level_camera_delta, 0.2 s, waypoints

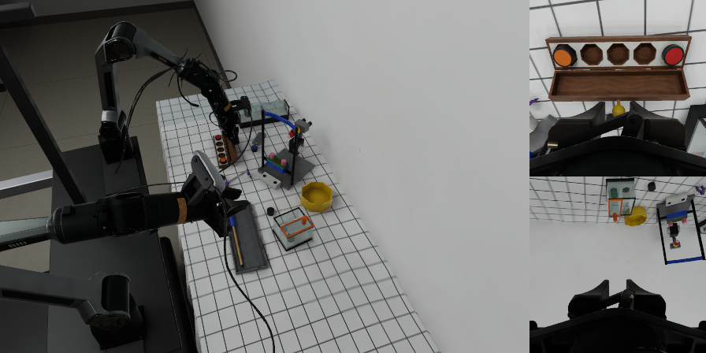R -50 546 464, 75 43 51, -52 -9 85, 23. L -96 779 931, 26 96 5, -20 1 98, 27. Camera 836, 0 72 69, 100 0 0

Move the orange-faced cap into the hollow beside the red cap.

R500500500500500500501 L496502500500500501501
